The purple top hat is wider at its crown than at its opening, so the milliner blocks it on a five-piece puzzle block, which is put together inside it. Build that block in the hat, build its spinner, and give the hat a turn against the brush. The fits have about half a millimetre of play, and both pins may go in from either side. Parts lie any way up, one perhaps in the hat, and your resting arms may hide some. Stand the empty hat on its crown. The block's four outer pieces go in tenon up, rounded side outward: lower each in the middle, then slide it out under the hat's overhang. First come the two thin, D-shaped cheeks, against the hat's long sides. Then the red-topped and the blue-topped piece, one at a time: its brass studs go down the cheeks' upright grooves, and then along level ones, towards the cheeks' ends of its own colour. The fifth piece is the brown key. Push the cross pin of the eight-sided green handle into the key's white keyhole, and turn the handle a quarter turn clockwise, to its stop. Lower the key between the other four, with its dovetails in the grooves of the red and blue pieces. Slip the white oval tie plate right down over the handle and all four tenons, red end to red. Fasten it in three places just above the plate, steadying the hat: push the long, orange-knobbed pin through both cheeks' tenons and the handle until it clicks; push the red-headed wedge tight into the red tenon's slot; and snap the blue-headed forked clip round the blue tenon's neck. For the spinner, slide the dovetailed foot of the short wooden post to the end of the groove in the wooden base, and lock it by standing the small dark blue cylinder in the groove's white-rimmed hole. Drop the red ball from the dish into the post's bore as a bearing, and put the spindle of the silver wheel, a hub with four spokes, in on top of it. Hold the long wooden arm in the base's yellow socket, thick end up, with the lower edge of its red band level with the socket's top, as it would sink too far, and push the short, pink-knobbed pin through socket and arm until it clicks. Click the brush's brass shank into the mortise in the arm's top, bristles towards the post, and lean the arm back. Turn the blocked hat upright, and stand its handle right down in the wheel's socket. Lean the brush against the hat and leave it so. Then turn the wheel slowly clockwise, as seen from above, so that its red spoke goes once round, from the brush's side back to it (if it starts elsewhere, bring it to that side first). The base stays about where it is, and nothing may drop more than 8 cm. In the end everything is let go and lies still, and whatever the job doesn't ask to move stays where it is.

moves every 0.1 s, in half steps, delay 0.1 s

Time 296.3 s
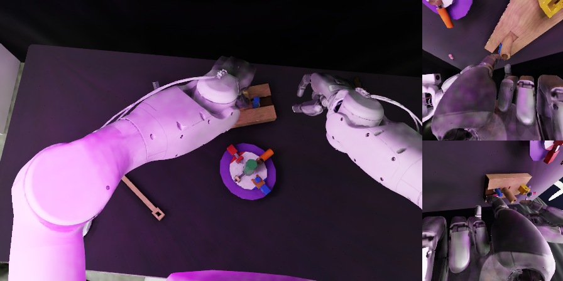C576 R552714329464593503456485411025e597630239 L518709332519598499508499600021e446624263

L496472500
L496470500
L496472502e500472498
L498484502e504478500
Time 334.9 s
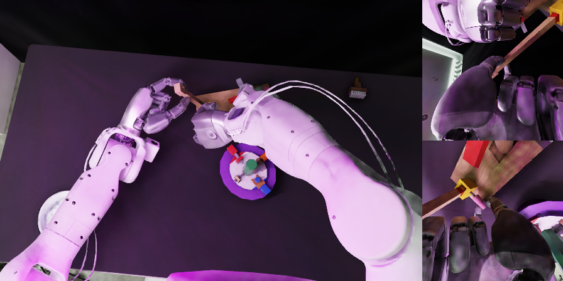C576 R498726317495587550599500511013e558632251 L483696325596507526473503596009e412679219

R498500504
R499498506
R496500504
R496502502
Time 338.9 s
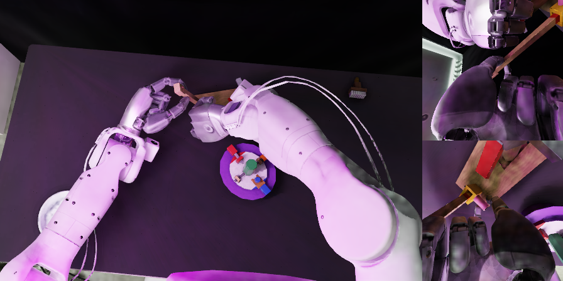C576 R496726321497586551600498509024e555635251 L483696326596507527473503596009e412679219

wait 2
R502488498
R501476494
R504474498
R502476496
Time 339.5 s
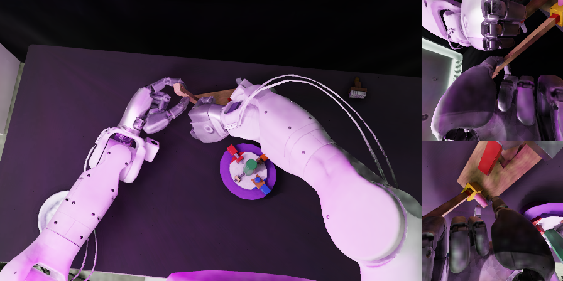C576 R496723320497586551600498510024e557632251 L483696326596507527473503596009e412679219

R501474494
R504472496
R504472496
R502474496
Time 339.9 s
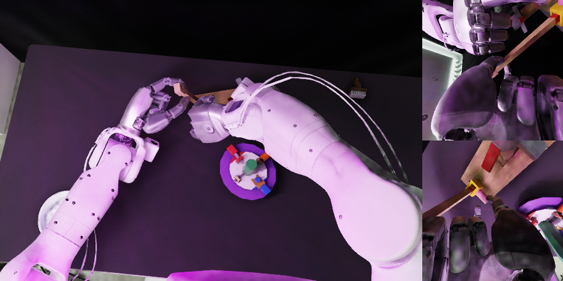C576 R497718318497586551600498510024e559627252 L483696326596507527473503596009e412679219

R502484498
R502494500
hold
hold
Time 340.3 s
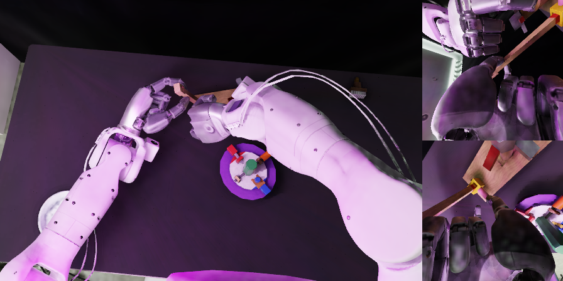C576 R497715318497586551600498510024e561624252 L483696326596507527473503596009e412679219

hold
R508494503498506504500e508494499
R529478505491516513500e530482497
R553458506484526524500e553470492
R565440509482532534500e567462487
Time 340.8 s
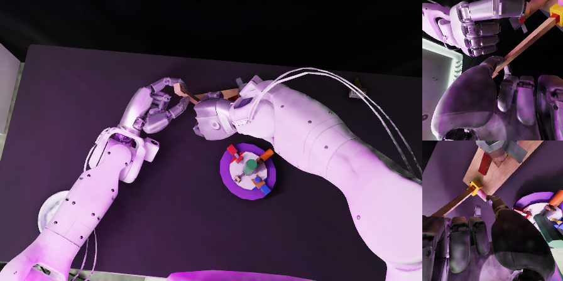C576 R501712318494588547600506501024e565622251 L483696326596507527473503596009e412679219

R564434511484534536500e569462483
R554440512487530532500e558468482
R535458508492520521500e537480486
R514484502497508508500e515492494
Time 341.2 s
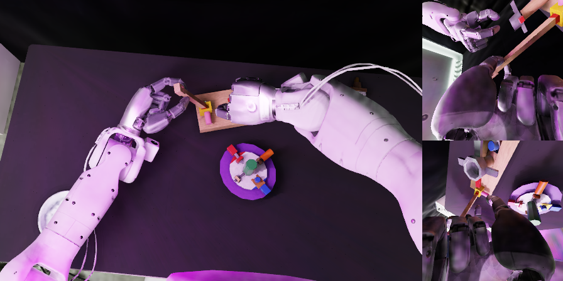C576 R512699320483590539593528477024e577615248 L483696325596507527473503596009e412679219

R504498500
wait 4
R500500500e500500500
R498498502498504504500e498502500
R497498506497508508500e498504502
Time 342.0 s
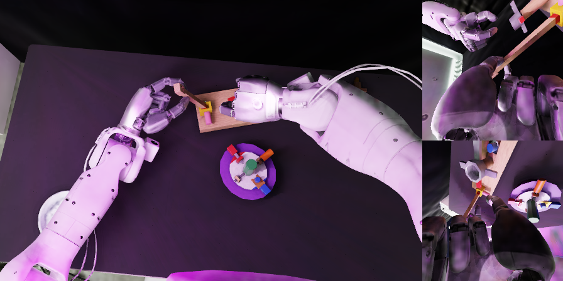C576 R513698320481590539592530474024e579614247 L483696325596507527473503596009e412679219

R495498513495512511500e498508502
R496496517494516515500e498508502
R496496521494520519500e496508502
R497496525494524521500e496510502
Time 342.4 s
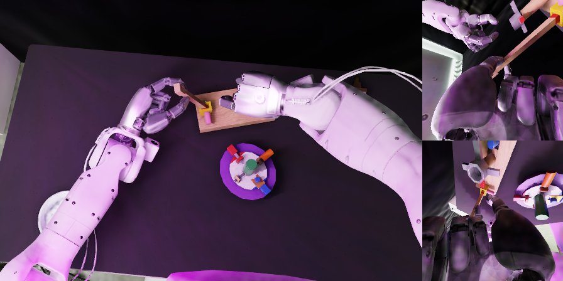C576 R513697323476589538585538464024e578615248 L483696325596507527473503596009e412679219

R499494528492526523500e496512502
R504494534491530525500e496514502
R510496539491534527500e496516502
R517496542491536529500e496516502
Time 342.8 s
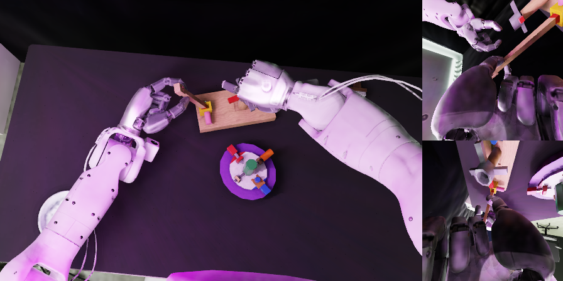C576 R513696330468587538567549444024e578618248 L483696325596507527473503596009e412679219

R523496546489540529500e496516502
R531498549489542529500e496516502
R542500552491546531500e494518503
R550504551491548531500e494520503
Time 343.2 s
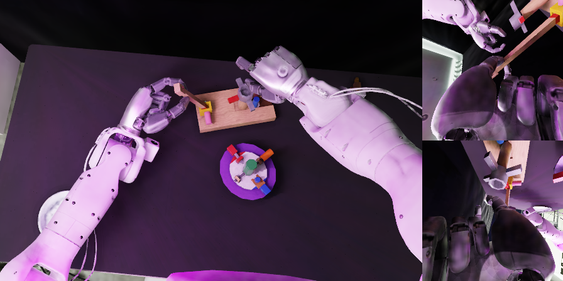C576 R520695340461581543533556424024e577622249 L483696325596507527473503596009e412679219

R558508548491548529500e494520503
R567512547491550529500e494520503
R575516544491552531500e494522503
R582520535491554529500e494522501
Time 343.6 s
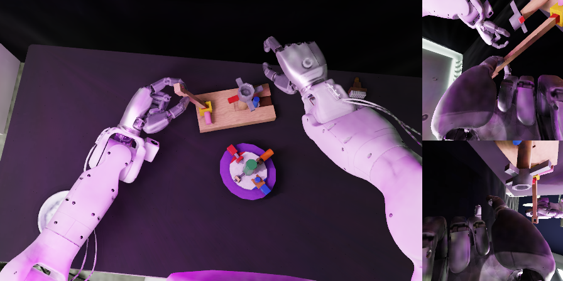C576 R533697351461575553488553416024e576626249 L483696325596507527473503596008e412679219

R588526529491554527500e494520501
R589528523493552527500e494522501
R590534512493552527500e494522501
R591536504491552525500e494520501
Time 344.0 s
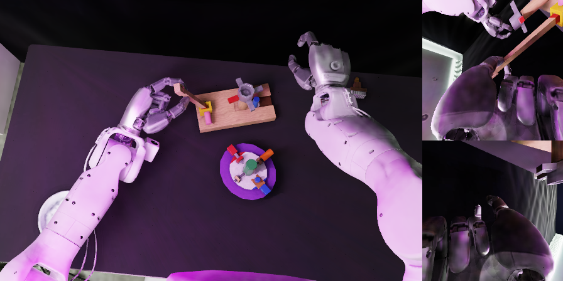C576 R553703357469571563445541427024e575630249 L483696325596507527473503596008e412679219

R590538496493552525500e494518501
R587540489493552525500e494520499
R580544479492548523500e496518498
R576542476494546521500e496516498
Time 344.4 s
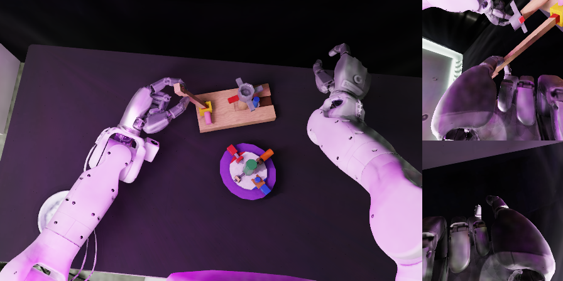C576 R575712355484571569412521457024e574635249 L483696325596507527473503596008e412679219

R567542471492544519500e496516498
R559540469494540519500e496514498
R553536468494538517500e496514498
R545536467494534515500e496512498
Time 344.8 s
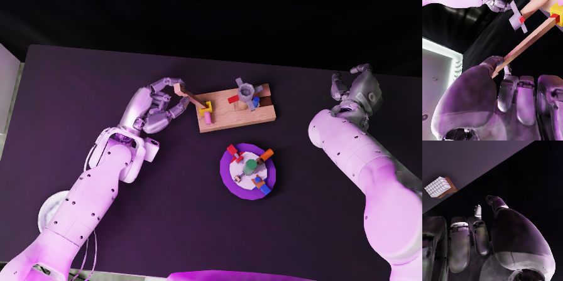C576 R587720349494572569402508483024e573638249 L483696325596507527473503596008e412679219

R539532468496530515500e496510498
R531528470497526512500e496510498
R523522475497522508500e498508498
R516520480497516506500e498506498
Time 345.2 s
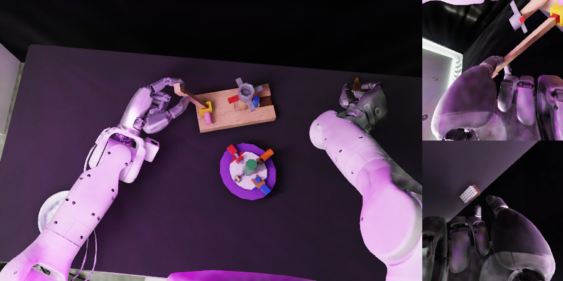C576 R595726342502574567400498505024e572640249 L483696325596507527473503596008e412679219

R510514485499512506500e498504500
R505506491498506504500e500500500
Re500500500
hold
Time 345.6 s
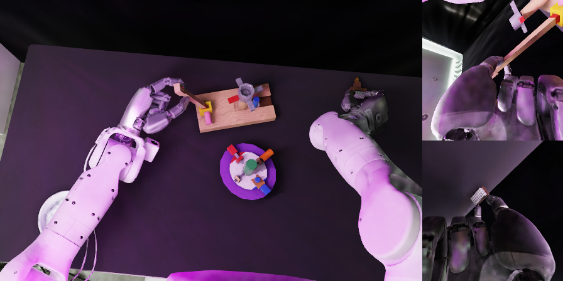C576 R597729339504575566401495512024e572641248 L483696325596507527473503596008e412679219

hold
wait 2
R502500502500500500532
R504500504500498500532
R502500502500498500517
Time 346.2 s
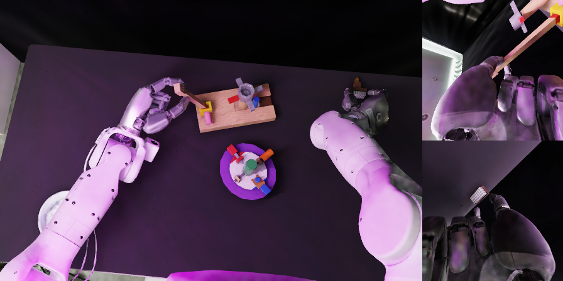C576 R597729340504575566401494512047e572641248 L483696325596507527473503596008e412679219

hold
R500510504
R501522510
R499520506
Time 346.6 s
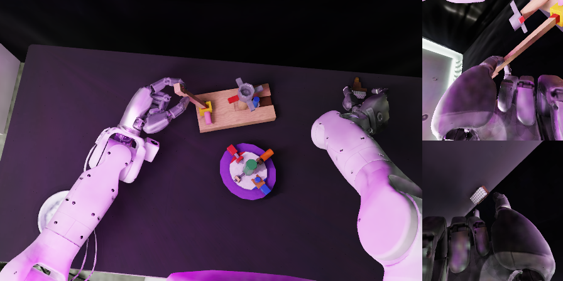C576 R598730340504575566401494512055e572643248 L483696325596507527473503596008e412679219

R498514504
R501516506
R498516504
R498512502
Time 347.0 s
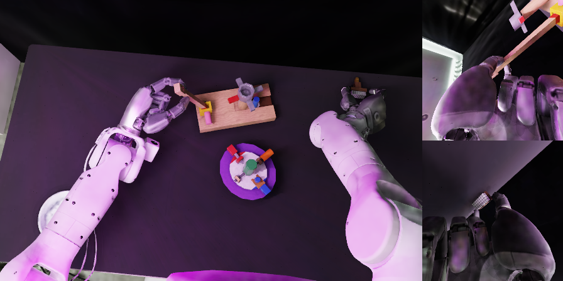C576 R598734342504575566401494512055e569650247 L483696325596507527473503596008e412679219

R498506502
R498506502
R498502502500500500460
R498502500500500500460
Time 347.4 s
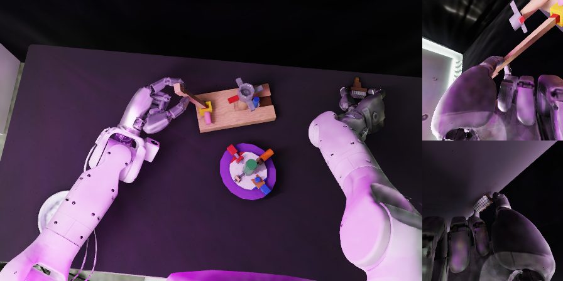C576 R598735342504575566401494512048e568653246 L483696325596507527473503596008e412679219

R500500500500500500462
R500500500500500500462
R500500502500500500462
R500492500
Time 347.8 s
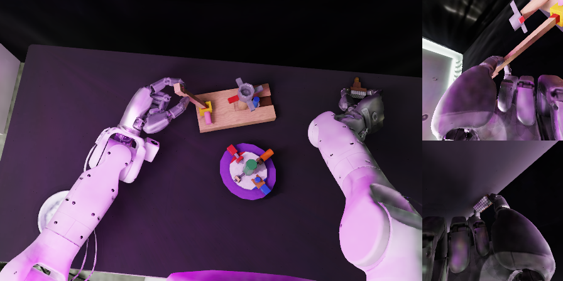C576 R598735342504575566401494512042e568652246 L483696325596507527473503596008e412679219

R498484500
R502474502
R502472502
R504470502e497460512
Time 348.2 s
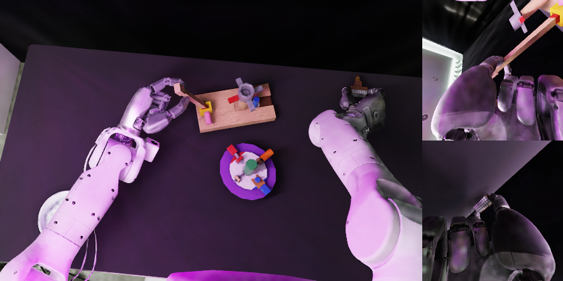C576 R597732342503576565401495511042e569647247 L483696325596507527473503596008e412679219

R502470502e495460511
R498468504
R500478502
R502490502
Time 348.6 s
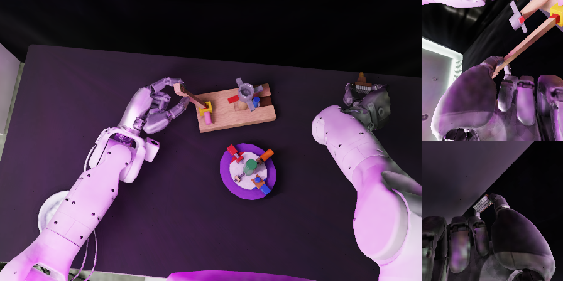C576 R598725342503576565401495512042e570640249 L483696325596507527473503596008e412679219

hold
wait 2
R493494507502496500490e500496500
R466482522502482500490e498488502
R430466542500464498490e496474504
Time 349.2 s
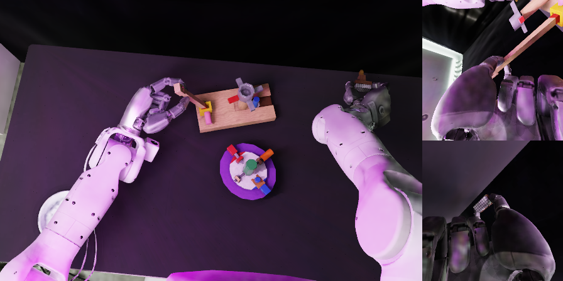C576 R595724344500575566400495506042e570637250 L483696325596507527473503596008e412679219

R393450556502448498490e495464507
R361436555502436498490e493454507
R334426546502424498490e490446505
R314418528504416496490e488442503
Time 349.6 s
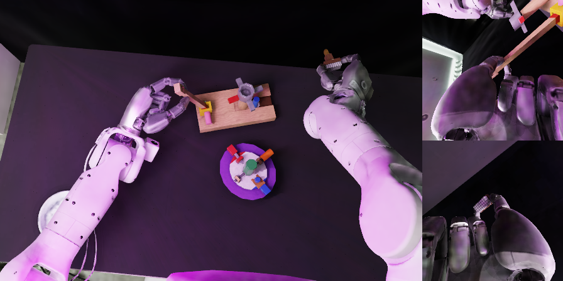C576 R571713354475575561406496466042e569629251 L483696325596507527473503596008e412679219

R303414503501412494490e488438501
R302414473499412492490e488436497
R315420446499414490490e487436495
R335430425499416488490e487440491
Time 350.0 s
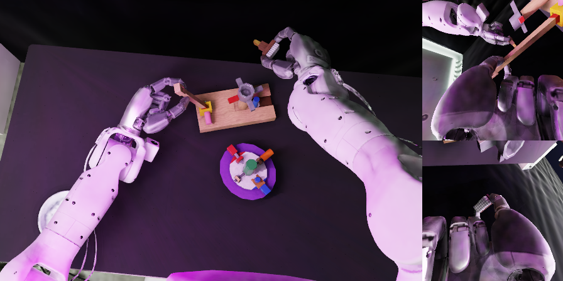C576 R529695352446577534447500415042e566616250 L483696325596507527473503596008e412679219

R364440412499424488490e489446489
R392452409497434486490e491452489
R421464418497446486490e491462489
R447474437497460490490e493472493
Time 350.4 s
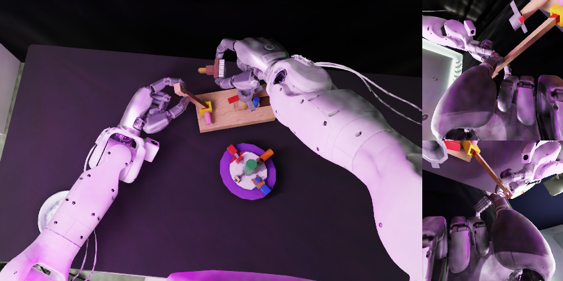C576 R502684333444583502498501400042e564606249 L483696325596507527473503596008e412679219

R472486463497478494490e495484494
R491496487500492498490e498494498
hold
hold
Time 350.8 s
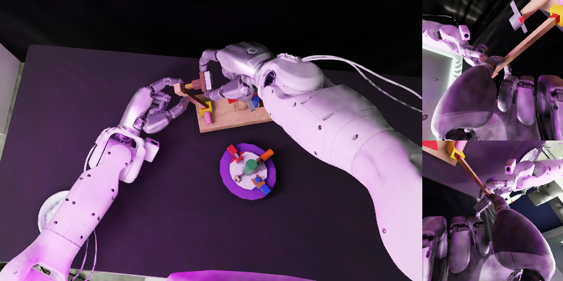C576 R497681327447585493513500401042e563602248 L483696325596507527473503596008e412679219

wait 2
R496502500498498496490
R494502501495496492490
R494504501493496493490
R496504500495498494490e511516505
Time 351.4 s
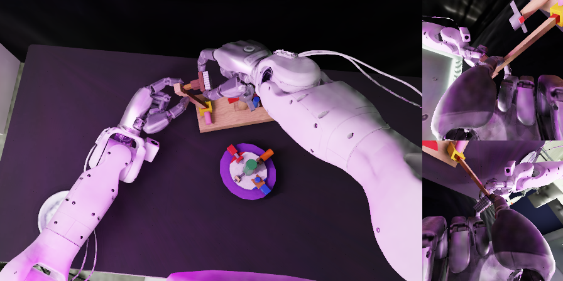C576 R496681327450586490515497401042e562603248 L483696325596507527473503596008e412679219

R496502498e519516504
R496500500
hold
R496502498
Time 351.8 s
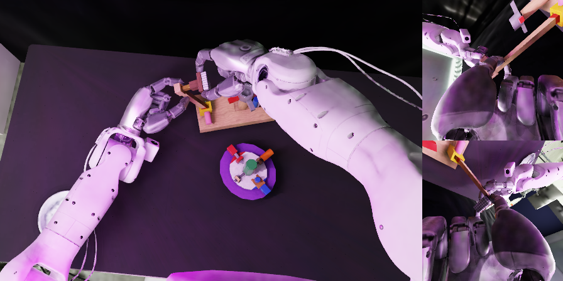C576 R495682327452587489515496401042e564605248 L483696325596507527473503596008e412679219

R494502499e512514503
R496502500e516516502
R498502500
R496502498
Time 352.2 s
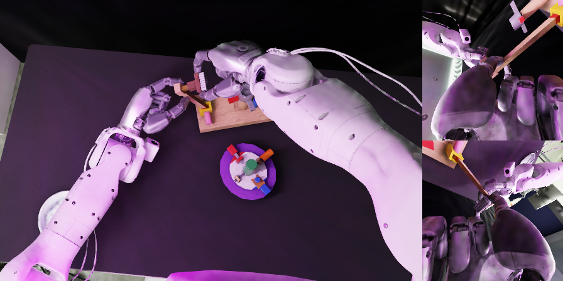C576 R494682327452587489515496401042e565607249 L483696325596507526473503596008e412679219

R496502498
R496504498
R494504499e512516503
R496502498e514518502
